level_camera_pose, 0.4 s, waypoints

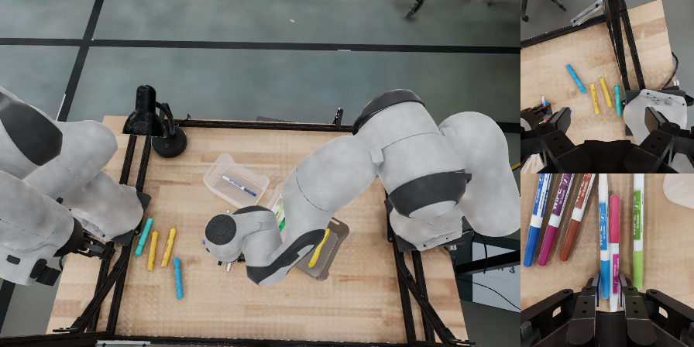R -72 1023 185, -1 100 0, 96 1 -27, 19. L -343 692 140, 0 100 -1, -95 0 31, 85. Camera 1043, 2 91 42, 100 -2 0
R482756296499600500596501473019 L414673285500600499405500531085

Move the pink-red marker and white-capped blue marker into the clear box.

R484745297500600500596500473000 L414673285500600500405500530085
